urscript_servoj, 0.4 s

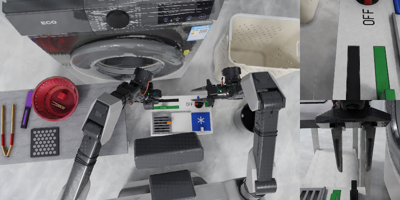R joints -1 126 -59 -11 66 -80, 362 -193 399, 9 90 -43, 99 -10 1, 30. L joints -37 144 -113 26 -14 63, 380 -29 354, -4 -49 -87, -99 10 -1, 34. Camera 196 25 1400, 17 -2 -99, -14 -99 0
servoj([-0.0242, 2.2047, -1.0275, -0.1867, 1.1499, -1.3902]) # right
rq_move(170) # right
servoj([-0.6411, 2.5123, -1.9786, 0.4456, -0.2379, 1.0924]) # left
rq_move(157) # left

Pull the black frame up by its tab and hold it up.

rq_move(168) # right
servoj([-0.6290, 2.5642, -1.9602, 0.3691, -0.2510, 1.1144]) # left
